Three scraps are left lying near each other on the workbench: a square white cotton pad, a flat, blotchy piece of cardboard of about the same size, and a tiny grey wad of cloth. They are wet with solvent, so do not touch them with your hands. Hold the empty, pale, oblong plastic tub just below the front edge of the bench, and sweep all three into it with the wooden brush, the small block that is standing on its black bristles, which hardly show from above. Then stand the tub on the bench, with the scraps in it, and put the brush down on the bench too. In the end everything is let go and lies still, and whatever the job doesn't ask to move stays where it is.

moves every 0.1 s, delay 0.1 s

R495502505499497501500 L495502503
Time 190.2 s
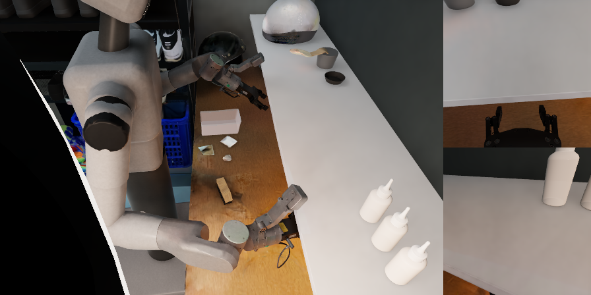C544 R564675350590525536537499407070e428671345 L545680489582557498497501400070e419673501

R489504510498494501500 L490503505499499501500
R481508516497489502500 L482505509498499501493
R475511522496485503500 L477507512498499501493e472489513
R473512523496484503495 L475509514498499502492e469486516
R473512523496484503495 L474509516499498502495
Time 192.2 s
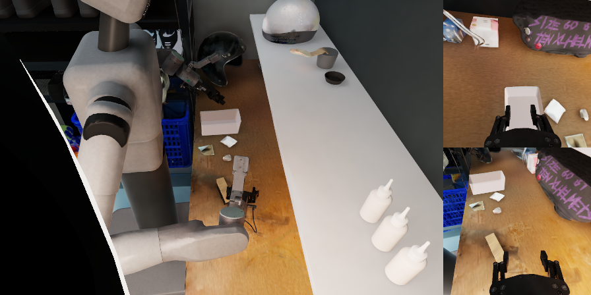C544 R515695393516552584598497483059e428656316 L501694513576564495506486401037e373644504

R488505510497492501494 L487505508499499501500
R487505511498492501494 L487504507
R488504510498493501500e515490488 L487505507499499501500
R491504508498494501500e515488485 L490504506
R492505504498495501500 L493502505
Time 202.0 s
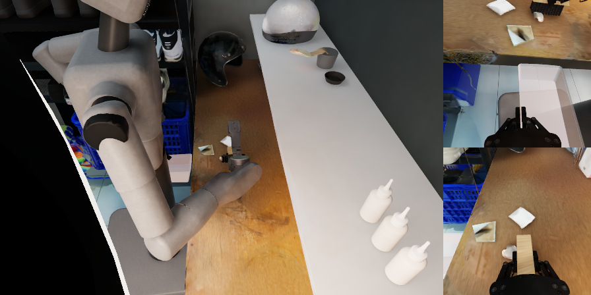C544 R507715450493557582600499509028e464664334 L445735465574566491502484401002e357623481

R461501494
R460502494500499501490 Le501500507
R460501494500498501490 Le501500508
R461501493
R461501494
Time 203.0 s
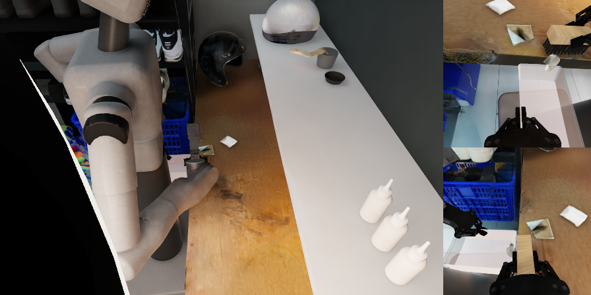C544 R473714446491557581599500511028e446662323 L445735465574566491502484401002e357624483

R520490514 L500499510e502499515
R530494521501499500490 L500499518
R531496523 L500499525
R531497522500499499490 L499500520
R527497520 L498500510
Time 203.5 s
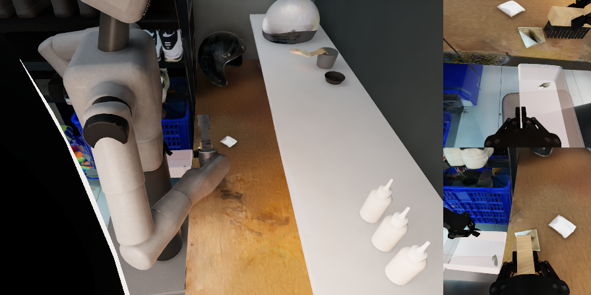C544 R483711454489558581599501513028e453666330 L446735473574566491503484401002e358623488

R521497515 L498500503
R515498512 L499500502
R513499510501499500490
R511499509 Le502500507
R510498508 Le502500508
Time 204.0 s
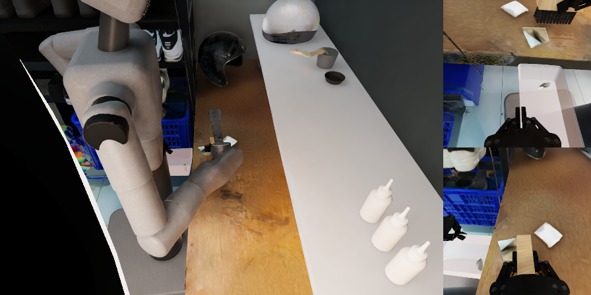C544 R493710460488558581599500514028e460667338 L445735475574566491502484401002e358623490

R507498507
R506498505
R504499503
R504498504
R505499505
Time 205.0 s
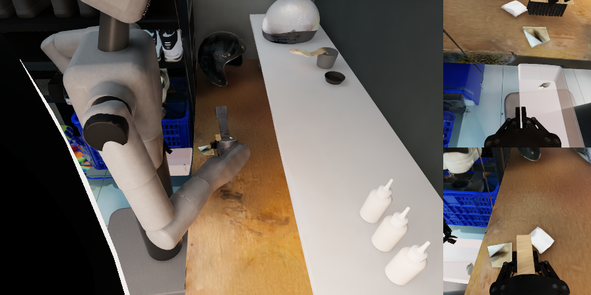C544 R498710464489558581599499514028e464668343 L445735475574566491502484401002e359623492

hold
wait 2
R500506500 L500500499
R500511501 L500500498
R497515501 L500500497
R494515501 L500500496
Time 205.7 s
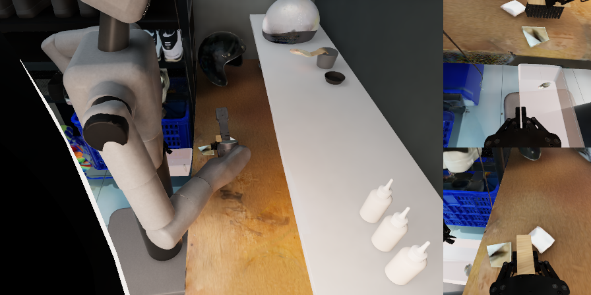C544 R498712464488557581599500515028e464668343 L445735474574566491502484401002e359623493

R483510498499498501490 L500500497
R475505496 L500500498
R468502494500497500490 Le502501507
R465502493 Le502501508
R470502493
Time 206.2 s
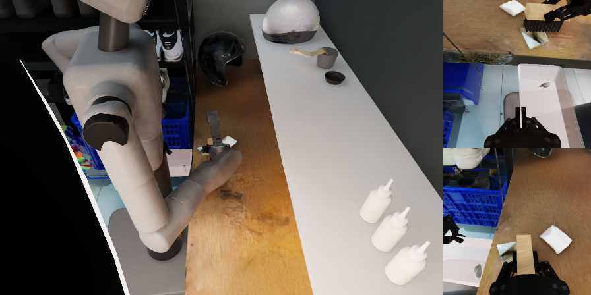C544 R488715463486557581598500518028e460668341 L445735473574566491502484401002e359623493

R475502494
R479502495
R480502496
R478500496
R477499495 Le503501509
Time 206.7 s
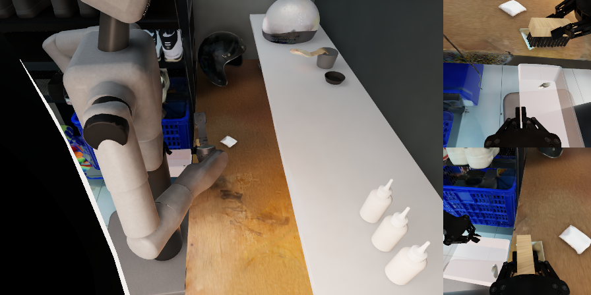C544 R477715462485557581598500518028e454668337 L445735473574566491502484401002e359623494

R489490498 Le503501510
R502482501
R519485509500502499490 L500500509
R530493514500503499490 L500500517
R534498516500504500490 L499500525
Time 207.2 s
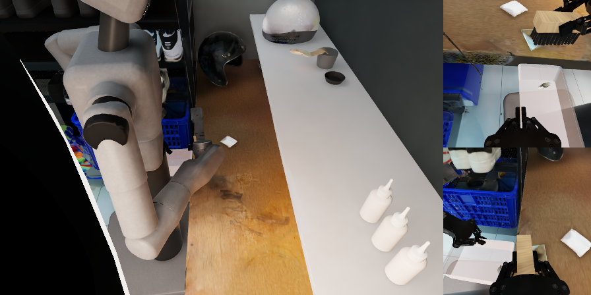C544 R477710463486557581599500517028e454668338 L446735475574566491502484401002e360623497

R535499517500504500490e510505523 L498500527
R534499517500504500490e510504524 L498500519
R534499517500504500490 L499500509e505498514
R534499517500504499490 L499501502e505499511
R535498517500504499490
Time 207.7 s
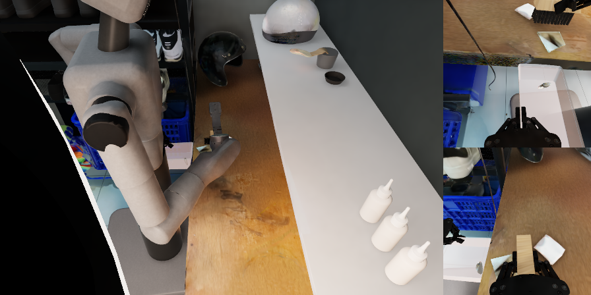C544 R493710471491558581599500511028e460670348 L445735484574566491502484401002e362621502

R535498517501504500490
R535498517501504500490
R534499516500504500490
R530498515500504499490
R521498511
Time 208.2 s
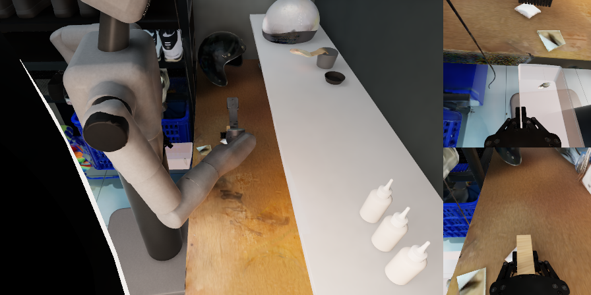C544 R510710479497557582600501504028e468669359 L445735484574566491502484401002e362621503

R517499509500502500490 Le503500507
R517499508e515493507 Le504499508
R516498507500502500490e515493505
R514500505
R510500504
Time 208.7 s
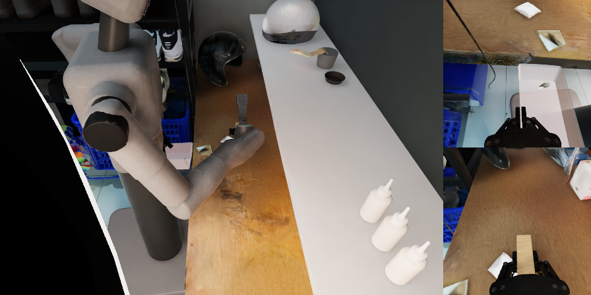C544 R518710483499557582600501500028e474666364 L445735484574566491502484401002e363621505

R506500504500501499490
R505500503
R506500503e509495500
R508500503e511494500 Le504500508
R509501502499501499490 Le504500509
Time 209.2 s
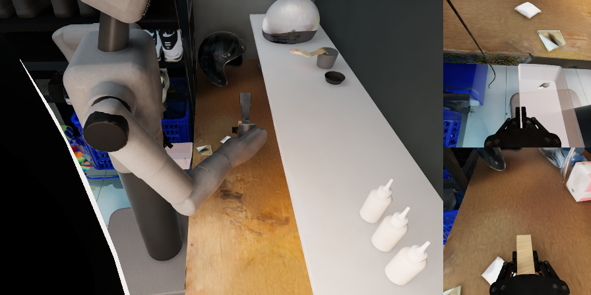C544 R521710485500557582600501499028e476665365 L445735484574566491502484401002e363621505

R506502501
hold
Re504498497
Re504498497
R501501498
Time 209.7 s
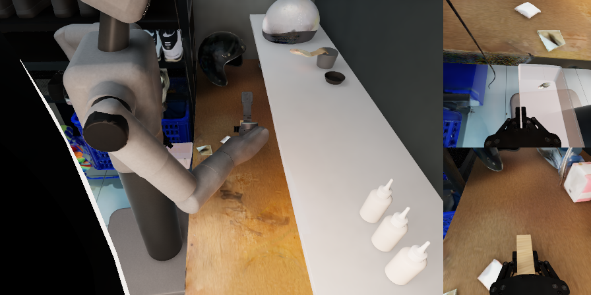C544 R523710486501557582600500498028e478664366 L445735484574566491502484401002e364621507

hold
hold
hold
hold
hold
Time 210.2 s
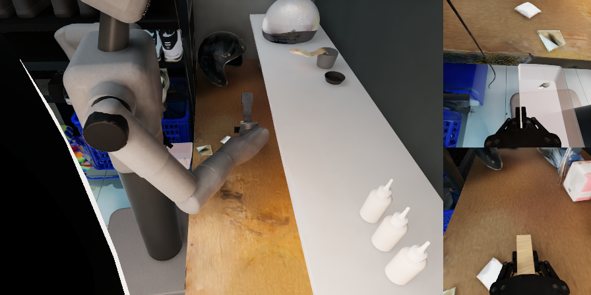C544 R523710485501558582600500498028e479663365 L445735484574566491502484401002e364621507

hold
hold
R493500494500499500490 L500500495
R486500488500497500490 L500500490
R477502482500496500490 L500499484
R472502478500495501490 L501499481
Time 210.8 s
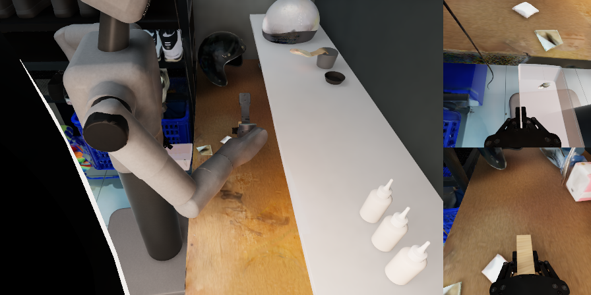C544 R520709483500557582600499501028e478664362 L445735481574566491502485401002e364622507

R469503476500494501490 L501500480
R470503476500495500490 L501500480e501506498
R469502476500495500490 L501500487e503504503
R469502476499494500490 L501499492
R472504478499495500490 L501499498
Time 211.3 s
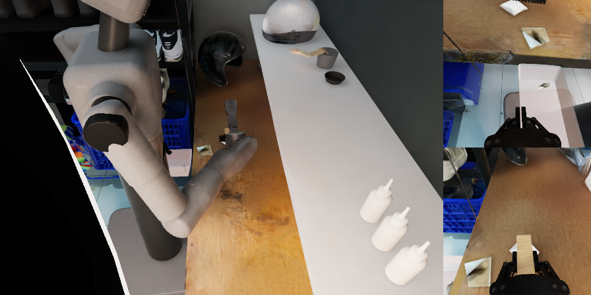C544 R505709471492557582600500510028e472666349 L445736474574567491502484401002e364624505

R474506480500495501490
R483514487500497501490
R493520494 Le504501508
R495516497 Le505502510
R494509499
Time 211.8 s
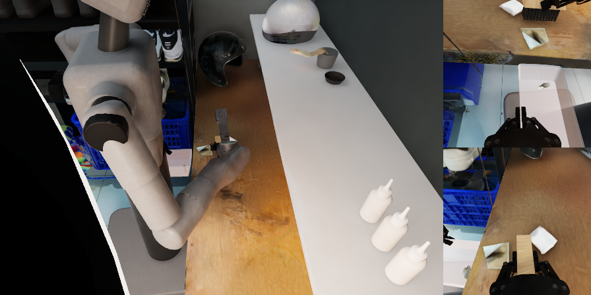C544 R497714465488557581599500515028e468666342 L445735473574567491502485401002e364624506

R489504499
R485502498500499500490
R477501496500498500490
R472501495500497500490 Le506502510
R471502495 Le507502511
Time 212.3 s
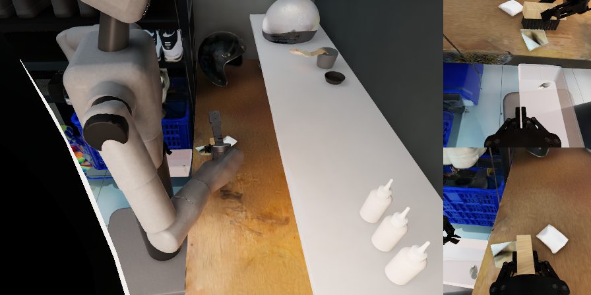C544 R490716464487557581599499517028e465666340 L445735473574566491502484401002e365624507

R474502495
R477501496
R479501496
R480501496
R479501496 Le506502509
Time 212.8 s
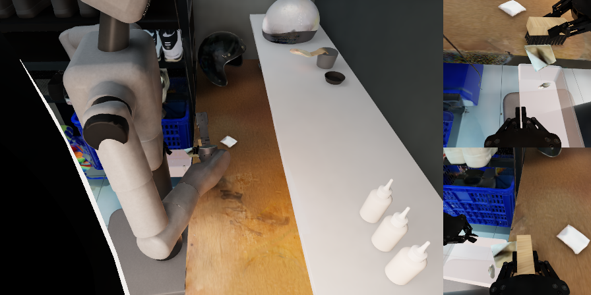C544 R479716462486557581598500518028e460667336 L445735473574566491502484401002e366625509

R481494497 Le507502510
R484488497
R501485503 L500500501
R515486508 L500500503
R528490513500503500490 L499500510
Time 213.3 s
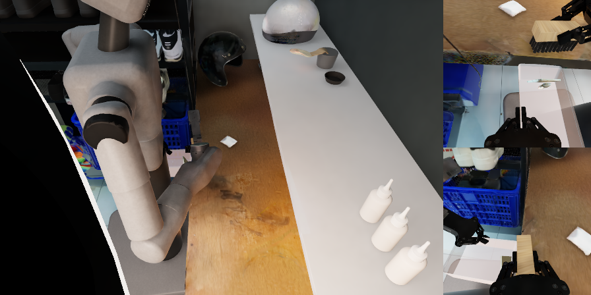C544 R474712462485558580598500518028e458666334 L445735473574566491502484401002e368625512

R534496516501504499490e508505520 L499500516e511497518
R534499517501504499490 L499501519e513496521
R534499518500504500490 L499501519
R534498518500504500490 L499500516
R535498518501504500490 L498500514
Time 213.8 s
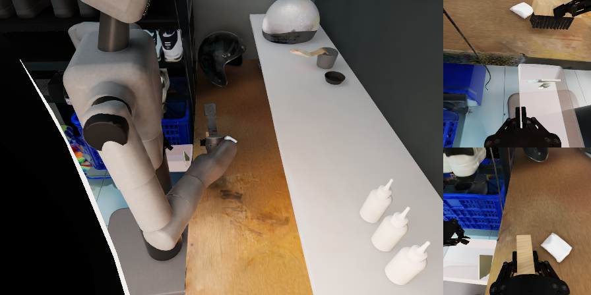C544 R489710469490558581599500512028e463668343 L445735481575566491502484401002e372623518

R535498517501504500490 L498501507
R535498517500504500490 L499500503e508500510
R534497518500504500490 Le509501510
R534497518501504500490
R531498517501503500490
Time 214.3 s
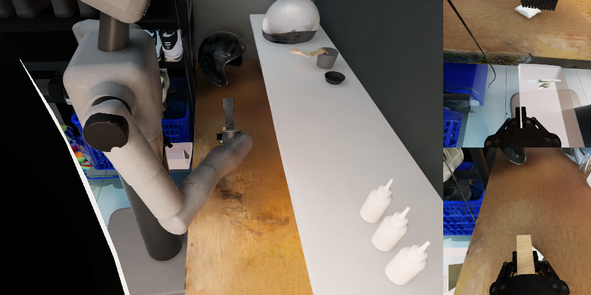C544 R506710477496558582600500505028e470667354 L445735484574566491502484401002e374622521

R527498514500503500490
R522498512
R512498507 Le508502508
R510498506501501500490 Le509502509
R510499506501502500490
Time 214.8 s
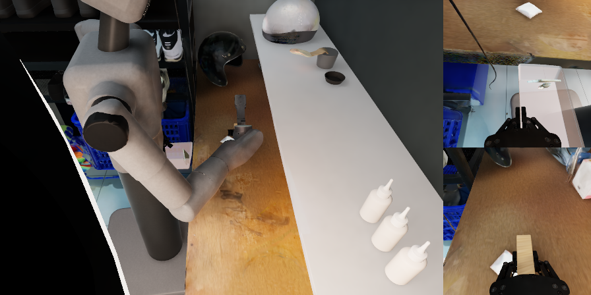C544 R517710482499558582600500501028e475665361 L445735484574566491502484401002e376622523

R511499506
R509498505e510494503
R508498505e511494502
R508500503499501499490
R508501503 Le508502507
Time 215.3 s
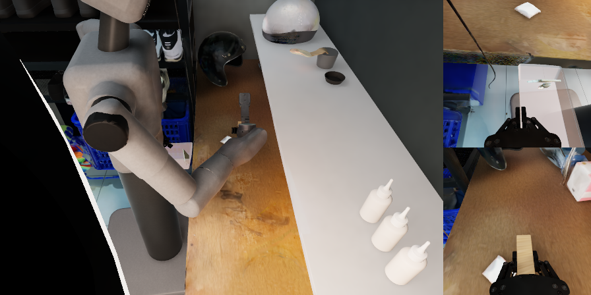C544 R521710484501557582600500499028e479664363 L445735484574566491502484401002e377623524

R505499504 Le509502508
R505499503
R502499502
Re504497499
Re504498498
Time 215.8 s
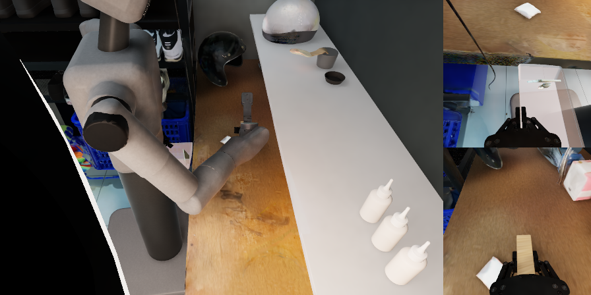C544 R523710485501558582600500498028e480663365 L445735484574566491502484401002e378623525

hold
hold
hold
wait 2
R500507500
R500514500
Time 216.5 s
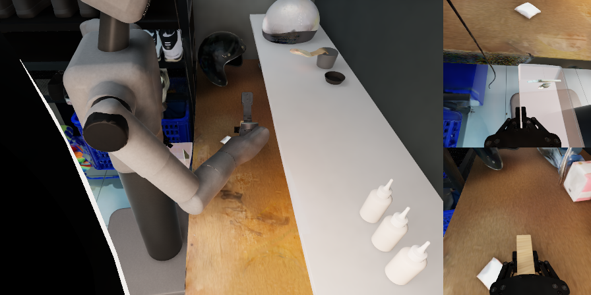C544 R523710485501557582600500498028e480662365 L445735484574566491502484401002e379623526

R497516500
R493514500
R485508498
R478504495500498500490
R470501493500496500490e495503482
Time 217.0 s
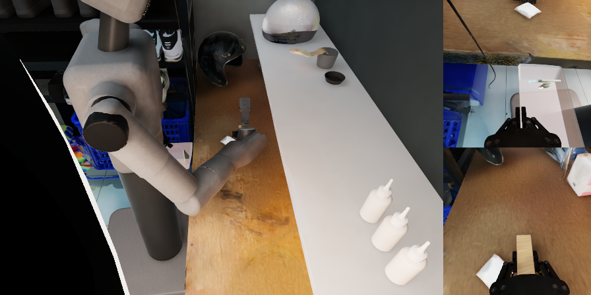C544 R520715485501557582600500499028e479664364 L445735484574566491502484401002e379623526

R466502490500495500490e495503480
R463502489500494500490
R463502489499494500490
R463501490499494500490
R463501491500495500490
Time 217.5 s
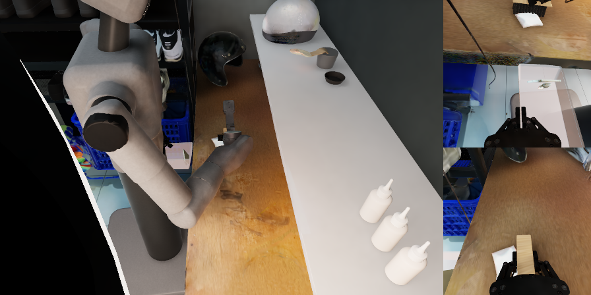C544 R504715480494557582600499508028e475665355 L445735484574566491502484401002e379623526

R462502490500495500490
R462502490500494501490
R464501490500495501490
R465501490499495500490
R468501492499497500490
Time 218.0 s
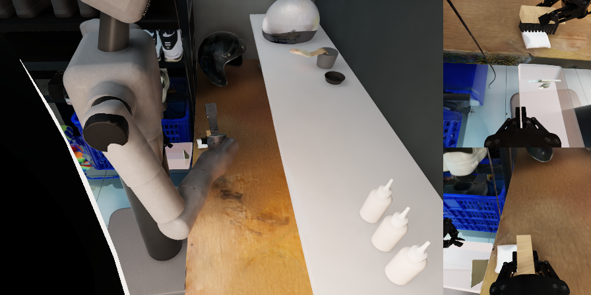C544 R486716476486557581599500517028e470667348 L445735484574566491502484401002e379623526

R473500493
R475500494
R477501494
R483501495
R488492497
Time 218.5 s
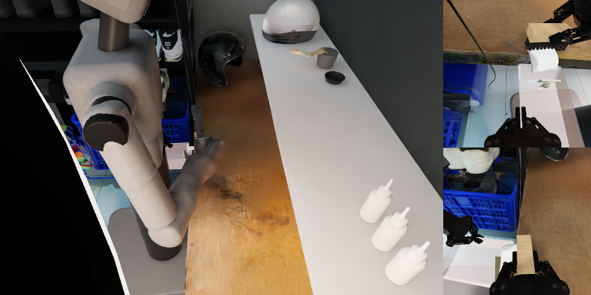C544 R474716473485557580598500519028e465668344 L445735484574566491502484401002e379623526

R491483498
R495483500
R499489500e496501499
R501495500e496501500
R500497500
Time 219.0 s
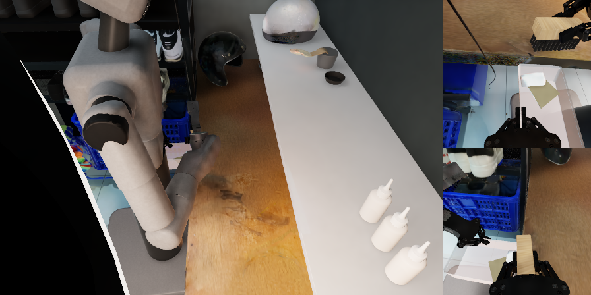C544 R472711472485558580598500519028e464668342 L445735484574566491502484401002e379623526

hold
hold
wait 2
R504500496 L498496505
R508500491 L496491510
R515501484 L493482516
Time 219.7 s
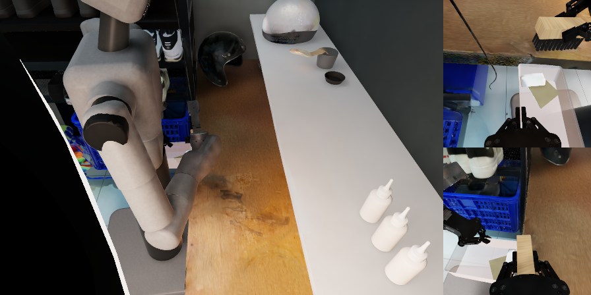C544 R472710471485558580598500519028e463667341 L445734485574566491502484401002e381621527

R519501480 L492476520
R522501477 L493472519e541474533
R522501476 L494470517e554477535
R522501476 L495470513499503501498
R522501477 L493471513
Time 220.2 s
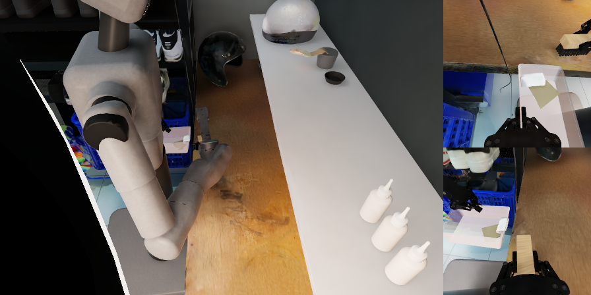C544 R481710461484557580598500519028e465664334 L443721496575565493504485401002e398611540

R522501477 L496472511
R522501477 L498474510499503502498
R523503476 L510484506
R522503476 L521494502e532492500
R517508482 L532498500e521490499
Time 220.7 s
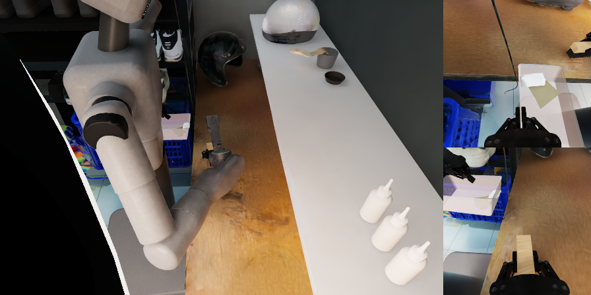C544 R490710450484557581598500519028e467659327 L444709503574567491502485401002e431607546

R512512488 L538498500
R506512495 L539499498
R503511498 L538499497
R500508500e496504504 L538499497e512488497
R499505500e496504503 L537500497e504486498
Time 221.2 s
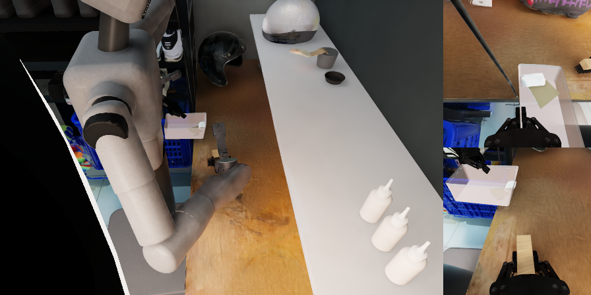C544 R495715446485558580598500519028e467658325 L462710504574567491502485401002e443603545

R499502501 L539498500
L540499499
L539499497e497490500
L538499497e484490503
L538497501
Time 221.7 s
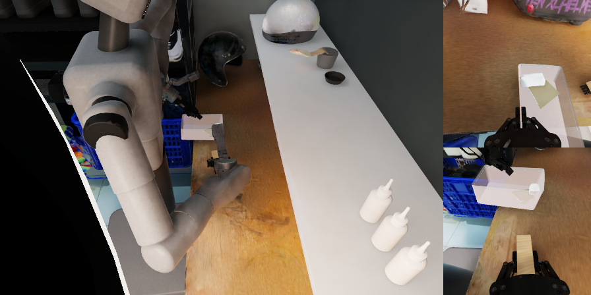C544 R494716446485558580598500519028e466659326 L480711504573568491501485401002e446597544

L534498500
L525499499e482501504
L519501499e476505505
L517501501
L515502501
